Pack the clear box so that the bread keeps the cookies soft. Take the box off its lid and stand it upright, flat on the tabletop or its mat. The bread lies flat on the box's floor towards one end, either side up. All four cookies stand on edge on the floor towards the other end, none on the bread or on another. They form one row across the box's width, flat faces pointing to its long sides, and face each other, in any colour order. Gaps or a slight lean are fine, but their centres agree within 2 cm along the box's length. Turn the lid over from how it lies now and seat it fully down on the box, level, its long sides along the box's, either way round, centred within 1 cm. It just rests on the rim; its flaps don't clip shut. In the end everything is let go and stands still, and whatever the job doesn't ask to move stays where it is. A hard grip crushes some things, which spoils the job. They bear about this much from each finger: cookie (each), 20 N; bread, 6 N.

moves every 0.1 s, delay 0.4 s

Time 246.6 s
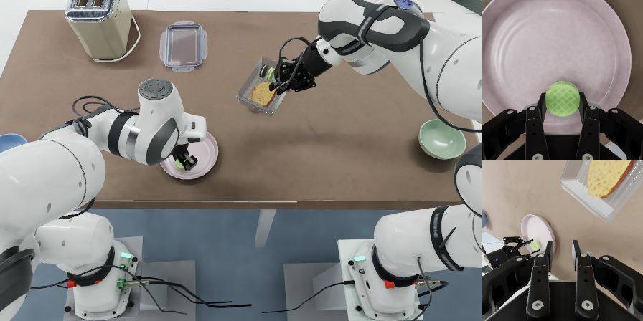C563 R526686401433574494574567502028e599592298 L459724363501600501572500431043e414598270

R499495501502501504500 L529477510506514488500
R500496501502501503500 L534479515507515487500
R500497500 L538481518507515486500
L540485518506515486500
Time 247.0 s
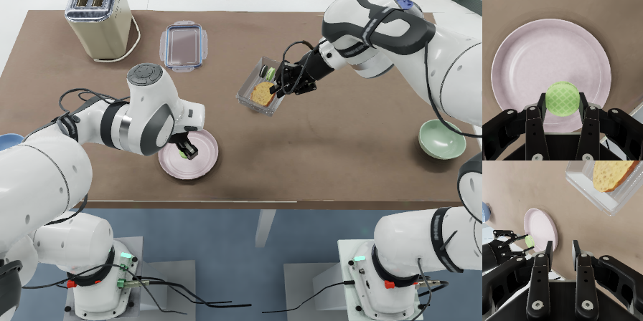C563 R526685398431572493572569504028e599592296 L465713367511599505565497424043e411599266

L542487520505515486500
L543487521505516486500
R500501502 L542487521505515486500
R500502502 L543486522505515486500
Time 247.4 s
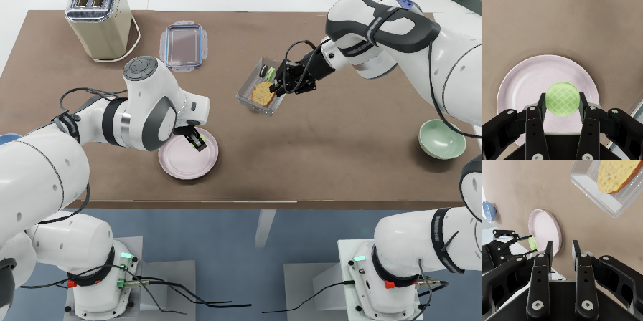C563 R526684399429570494570571505028e600592296 L473708372521597511557497418043e410599268

R500502502 L544486523505515486500
L542485522506515486500
L543485523506515486500
L544484524507516486500
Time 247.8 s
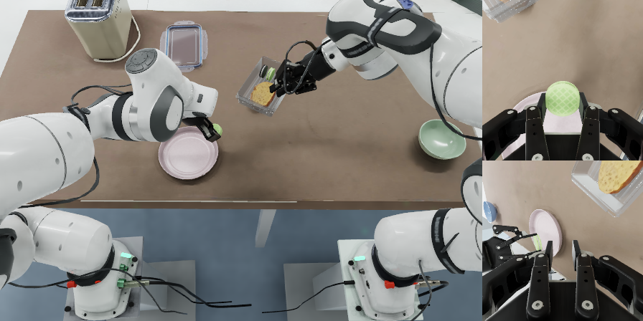C563 R526684398429570495570571505028e600592295 L485704378535593513546495411043e409596277

L542484523507515487500
L542484523508515487500
L540484522507514487500
L536485520507512488500
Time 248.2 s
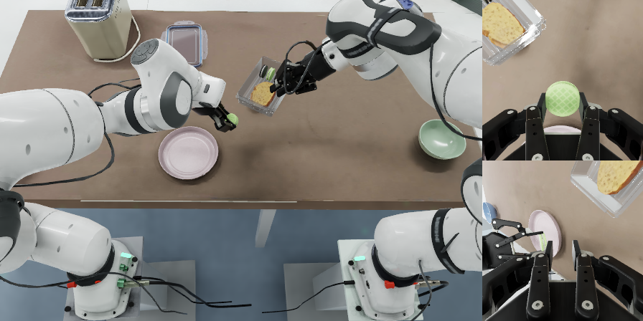C563 R526684399429570495570571505028e600592295 L497701385548587511534494406043e410594288

L531486518507511490500
L522488512506508493500
L519488510505507493500
L516488508505507494500
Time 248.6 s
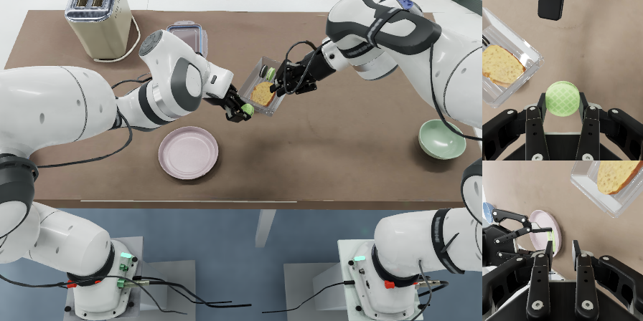C563 R526684399429570495570571505028e600592295 L508697391559580509522495403043e413594298

L515488507505507494500
L514488505505506494500
L514488504505506494500
L513488503504506495500
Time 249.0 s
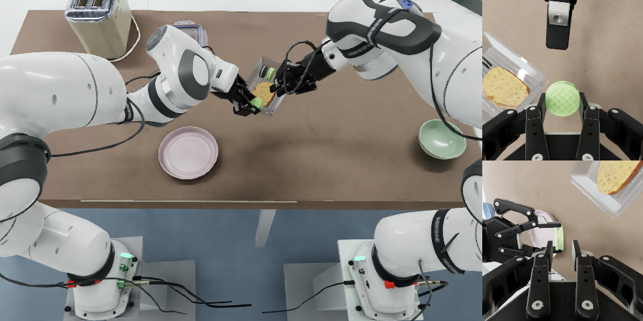C563 R526684399429570495570571505028e600592295 L515696396565576508516496401043e415595305

L512488504504506495500
L511488503504506495500
L509490502504506496500
L507491500504505497500
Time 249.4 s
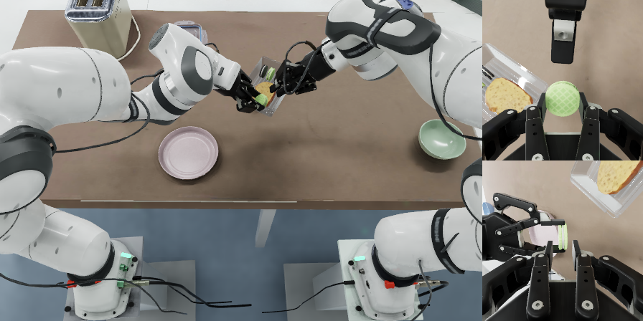C563 R526684398429570495570571505028e600592295 L517695398567574507513498401043e415595307

L505491499503504497500
L504490498503504497500
L504490498503504497500
L503490498503504497500
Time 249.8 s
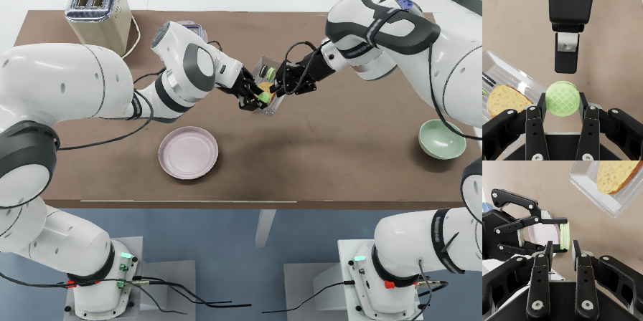C563 R526684398429570495570571505028e600592295 L519694399569572507511498401043e416596309

L502491498503503498500
L501493498502502499500
L500495498
L499497497
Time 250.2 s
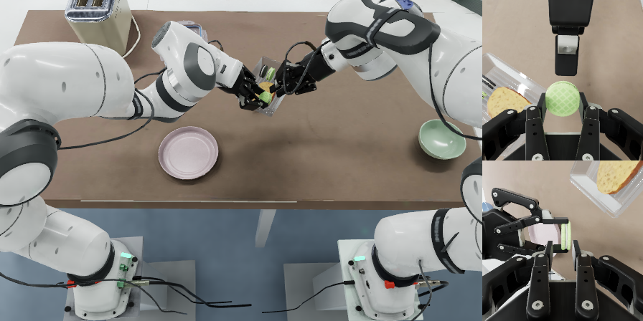C563 R526684399429570495570571505028e600592295 L520694399570572506510499401043e416596309

L498498498
L497498498
L497498498
L497498498
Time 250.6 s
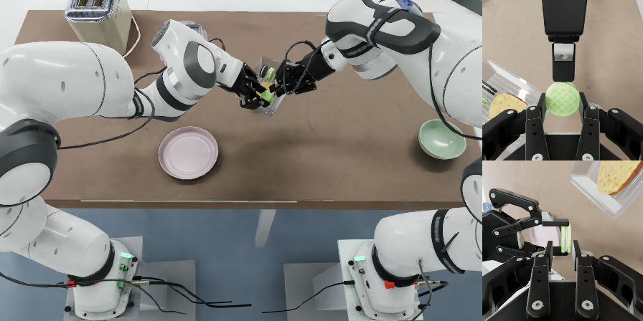C563 R526684399429570495570571505028e600592295 L521693399571571506508501400043e416596309

L497499498
L497501498
L497502498
L497503498
L497502498
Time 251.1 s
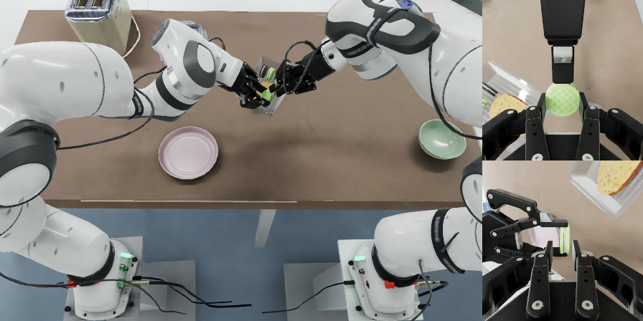C563 R526684399429570495570571505028e600592295 L521692399571570506507501400043e416596309

L498501499
hold
hold
hold
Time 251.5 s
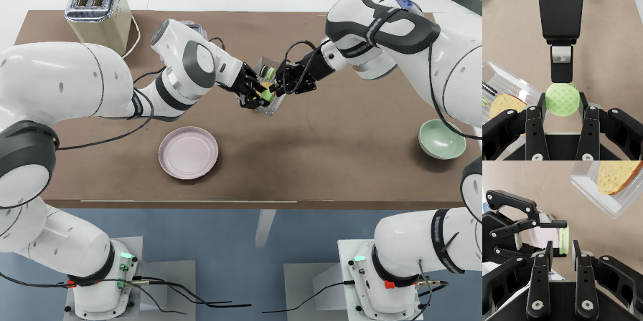C563 R526684399429570495570571505028e600592295 L521692399571570506507501400043e416596309

hold
hold
R496505499
R491510498
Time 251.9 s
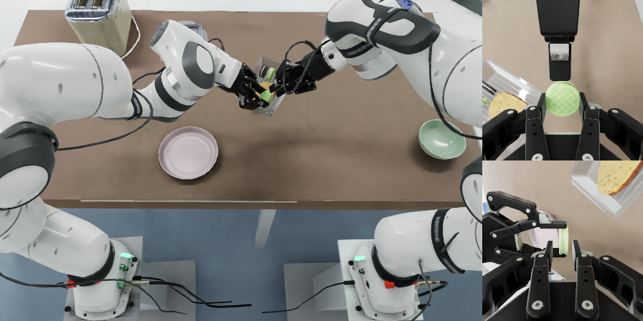C563 R526684399429570495570571505028e600592295 L520692398571571506507501400043e416596308

R489513498
R488516498
R492512499
R496508499
R498504499
R499502499
hold
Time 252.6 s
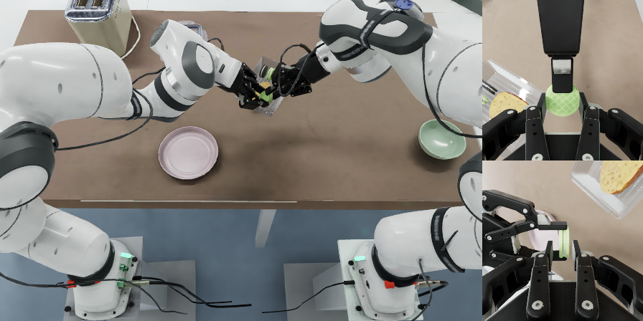C563 R522687398429570494570571504028e599592297 L520692399571571506508501400043e416595308

hold
R499502499501500500485
R500502498500500500485
R501502498500500500486
R501501498
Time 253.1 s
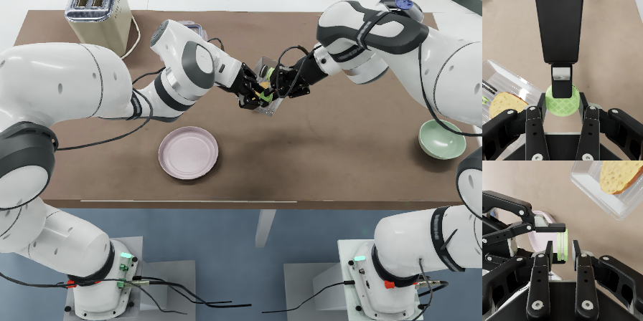C563 R522688398429570495570571504028e599592298 L520692399571571506508501400043e416595308

R501501498 L501500500500500500512
R501501498 L501500500500500500512
L497496500500500500512
L493492500
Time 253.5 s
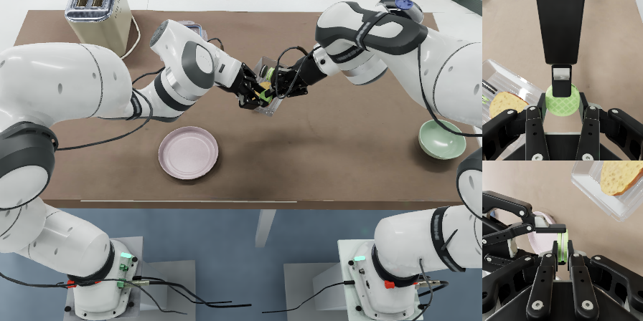C563 R522688398429570495570571505013e599592298 L520692399571571506508501400043e416595308

L483482499
R501498501 L473473498
R504501510499503495500 L465480507498496502492
R507503518499506491500 L460491516496491505492
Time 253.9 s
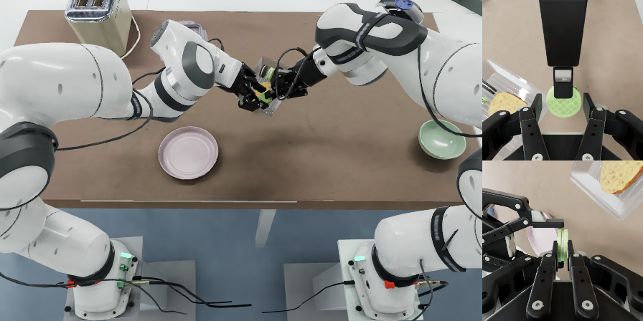C563 R522689398429570495570571505013e599592298 L520692399571571506508501400055e415595307

R511506527497509486500 L458504524494487508492
R511507532496511483500 L460512529492485509500
R508506533496511484500 L464514529493486508500
R507507535496511484500 L465514532493485508500
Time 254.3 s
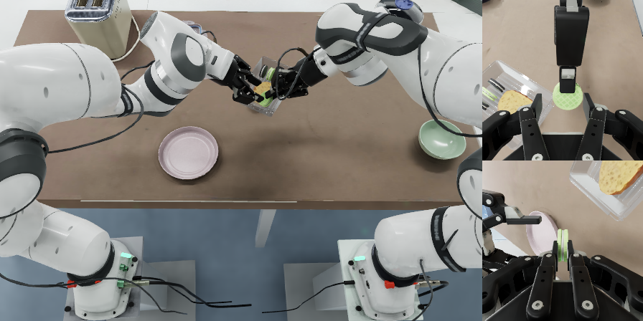C563 R522689399430571496571571504013e599592298 L515686401571570508511500401052e413595304

R509508536495512484500 L466515535493484508500
R509508536495511485500 L469516535493485508500
R510508537496512485500 L470517538493485508500
R510508539496512484500 L470517542493484508500
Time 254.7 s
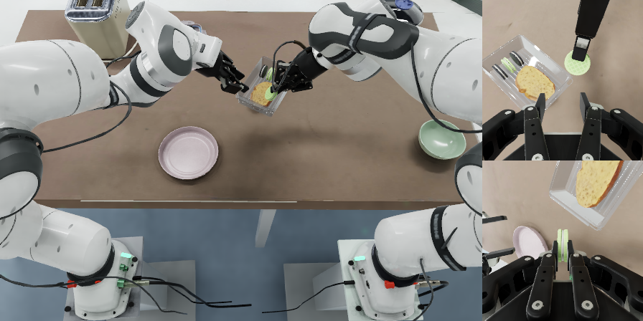C563 R527691406442581502581558495013e599593301 L503687409564575513528493404047e412594303

R509507537496512485500 L473515543493485507500
R508506538496512485500 L473515545493485507500
R509506539497512484500 L473516546493485507500
R509505537497512485500 L474516544493485507500
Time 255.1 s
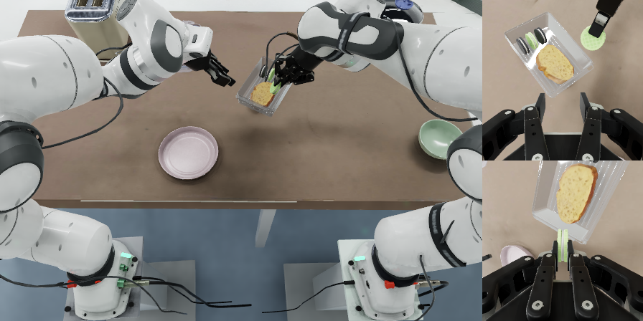C563 R531694415456589504588545484013e598594308 L492690416556581518545488412047e412595305

R509505537496512485500 L473516545493485507500
R510505537496513484500 L472516546492485507500
R509504535496512485500 L473516543492486507500
R509507536496512485500 L472517544492485507500
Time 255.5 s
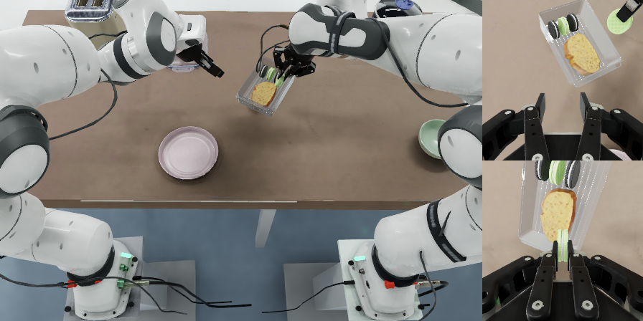C563 R534696422469595506591532475013e597595315 L484692425548585520559486420047e411595310

R510509537496513485500 L470517544491485507500
R511510536497512485500 L472517542492486507500
R508515530498510489500 L470517543491485507500
R505519523499507492500 L469518545491485508500
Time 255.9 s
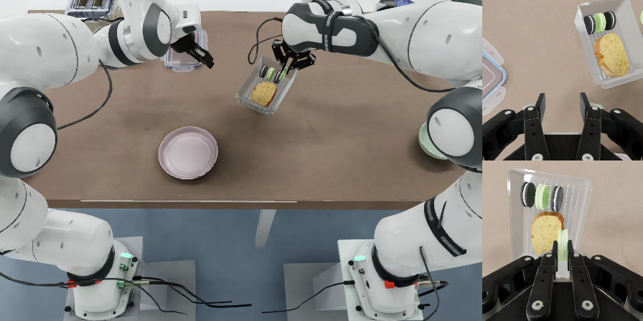C563 R537698431483598506592518465013e597598324 L475694435539589522572485432047e411597316

R505520517500506494500 L470517543492486508500
R505512512500505495500 L469518545492485508500
R504504511501504496500 L468519545491484508500
R503497511502503497500 L470519543491485508500
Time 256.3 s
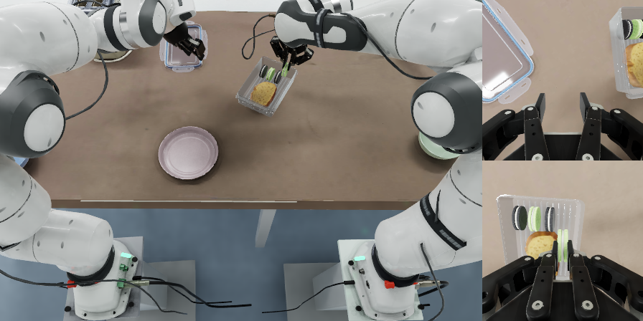C563 R539703438495600503590506457013e595602333 L466697444531593520583484447047e411599324

R504501511502503497500 L469519545491485509500
R504508511501503497500 L468520546491485509500
R504513510501503497500 L470520544492486509500
R504518510500504497500 L469520545492485510500
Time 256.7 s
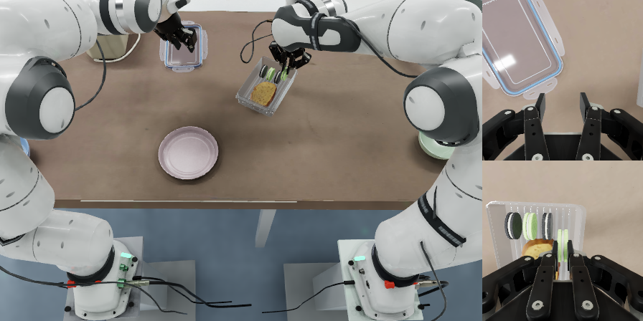C563 R539708438497600501590503456013e594605337 L457699453522596517592485463047e411603332

R504520511501504497500 L467521546492484510500
R504519511501504497500 L469520544492485510500
R503516511501503497500 L468525545492486510500
R503512510501503497500 L470529543493487510500
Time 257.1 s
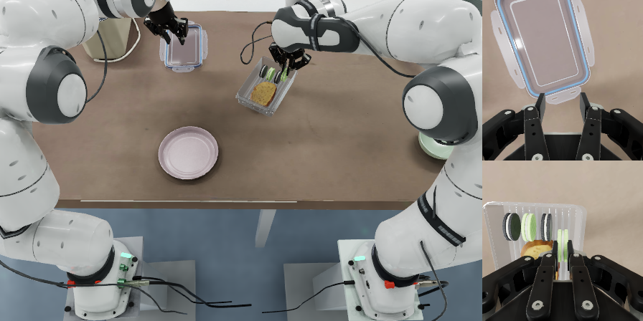C563 R539710438497600500590503456013e594605338 L448702463515598512597488480047e411609342

R503509510502503497500 L472531540494488510500
R503505511502503498500 L477529535495490510500
R503502511502503498500 L484529526496494508500
R504500510502503497500 L489527519498497507500
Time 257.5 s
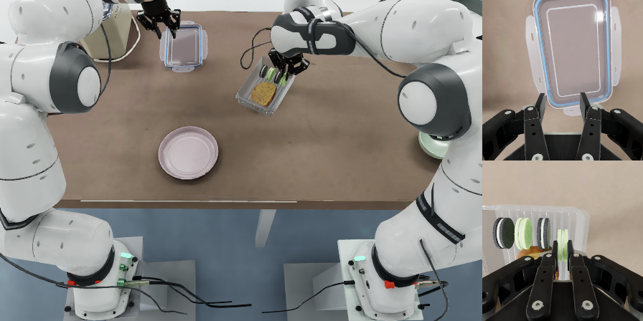C563 R539717438497600498589502455013e593607341 L438705473508600505600493498047e412619353

R503499510502503497500 L492526513499499507500
R503498510502503497500 L492524509499500507500
R503498510502503497500 L492521507499500506500
R502499509502503498500 L491520508500500506500
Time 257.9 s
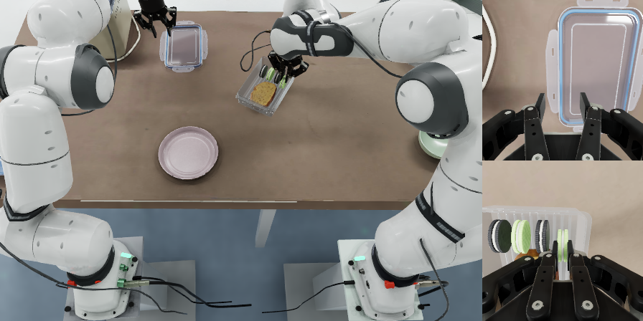C563 R539719439497600498589502455013e593608342 L434711479504600501600495507047e412627360

R501500506 L491520508500500506500
R500500503 L491520509500500506500
L492520509501501506500
L492518510501501506500
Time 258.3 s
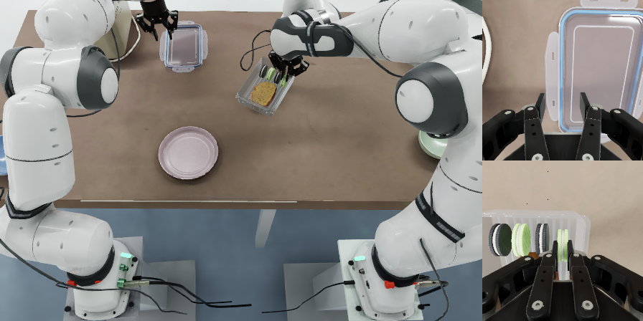C563 R540718440499600499589501454013e593608342 L434715480504600500600496508047e413630362

L492515510501501505500
L492513509501501505500
L492512509501501505500
L492512509501501505500
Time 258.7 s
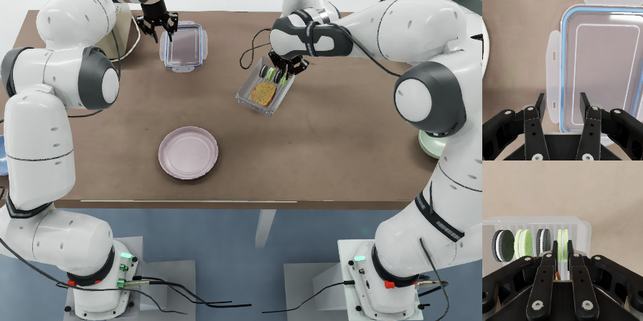C563 R540718441500600500588500452013e593609343 L434717480503600499600497508047e413631363

L492512509501501505500
L494511508501501505500
L497508507501500503500
L499504504
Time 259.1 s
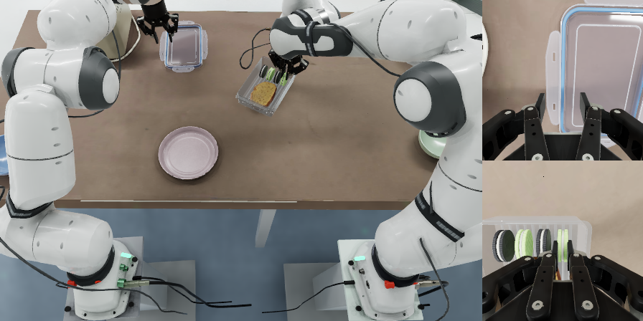C563 R540718441500600500588500452013e593609343 L433718480503600499600497508047e413632364

L499500502
L498498500
L498497499
L499498498
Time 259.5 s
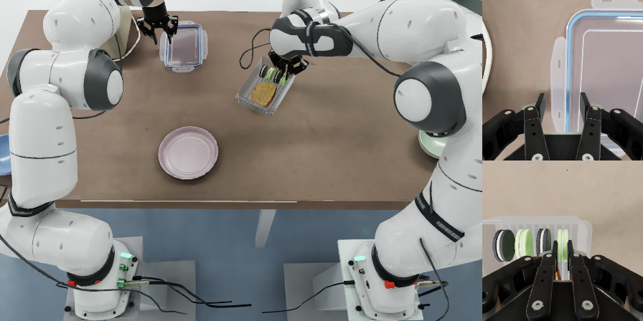C563 R540718441500600500588501452013e593609343 L432722482499600500600501507047e414634365

L500499497
L500499497
L500499497
L500499497
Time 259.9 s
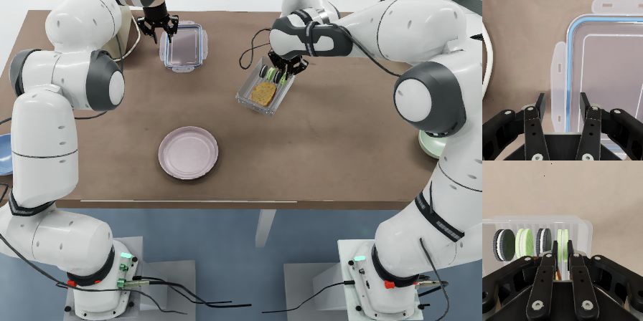C563 R540718441500600500588501452013e593609343 L432721483499600501600501508047e414635365

L500499497
L500499497
L500499497
L500499497
L500499497
L500499497
L500499497
L500499497
R501500499500500500507 L500506497499501500500
R501500499500500500507 L499513497499502500500
R500500499500500500507 L499517498
R500499499 L499520500
R500496499 L499516503
R500493500 L500512506502502500500
R500488500501499500500 L500508507502502500500
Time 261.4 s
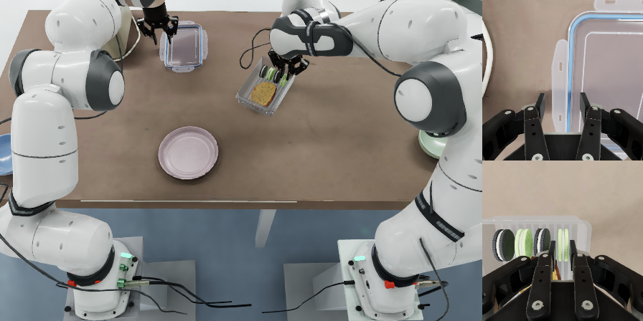C563 R540718441500600500588500452020e593609343 L431722482498600499600502508047e414635365

R500484500 L501506508503503500500
R500478500502499500500 L501506508503503500500
R500473500 L501506507502502500500
R498464500502498503500 L500505505
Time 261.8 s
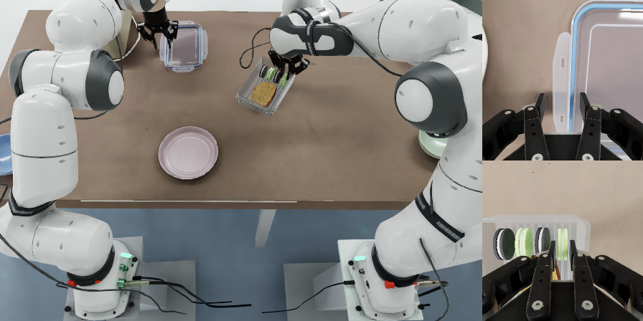C563 R540717441500600500588500452020e593608342 L431725480498600498600502508047e414635365

R495457499501496505500 L500504504
R495466499500496506500 L500503504
R489465497499490512513 L500503504501501499460
R484465496499486517513 L500501503500501499460
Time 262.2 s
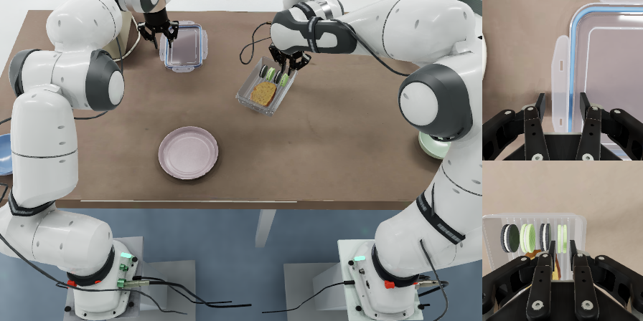C563 R540710441500600503588501453020e594606338 L431726481498600499600502508047e414635365

R480463496499482522512 L500500502500501500460
R481462495500481523500 L500499501500500500468
R481462494500481523500 L500499501500500500470
R480462493501481523500 L500499501500500500470
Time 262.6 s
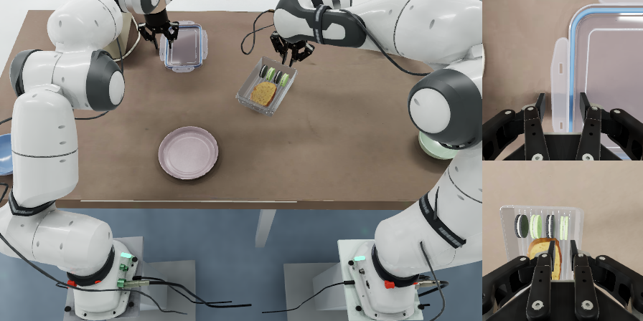C563 R539699440495600503590506456027e595603334 L431727482498600500600502506039e414635365

R479462492501480524500 L501486501500499498470
R478461493501480524500 L501472501501498497490
R479460495501480525500 L502457499501497494490
R478459497502481525500 L504446493501496493490
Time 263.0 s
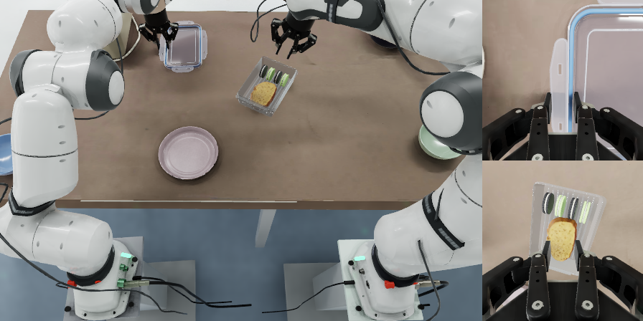C563 R533687438471596499592528474033e598600330 L431727482499600500600501506030e414635365

R478458499502481525500 L514442478500495489490
R477458499502481525500 L524442464500493487490
R479461501502482524500 L530454453500493486490
R480466504502484522500 L532467444500492487490
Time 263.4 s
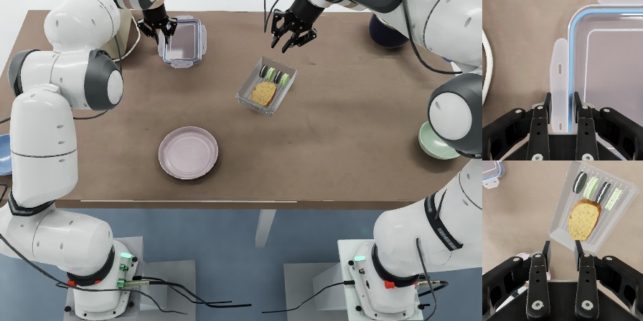C563 R528676434451587491587548491033e600599328 L430720484501600503600499507030e413633364

R481471507501486521500 L532476441500492487490
R484479510501490517500 L523486449500492490490
R484479510501490517500 L521487449500492490490
R484477509501489517500 L522486449500491490490
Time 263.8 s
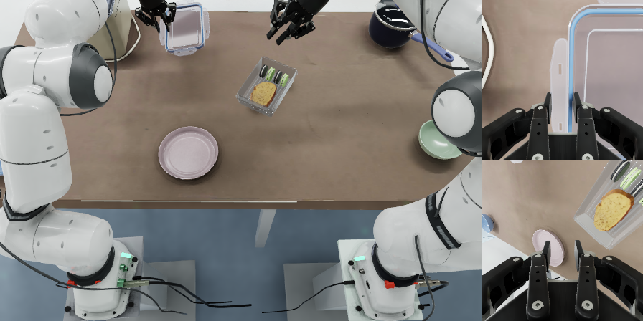C563 R524666430439577483578562503033e602599329 L436707481511599505599489509030e411626359

R483473508501488519500 L525484446500491489490
R486477510501490516500 L520485453500492491490
R488479511501491516500 L520484452501491491490
R488481511501492516500 L521483451501491490490
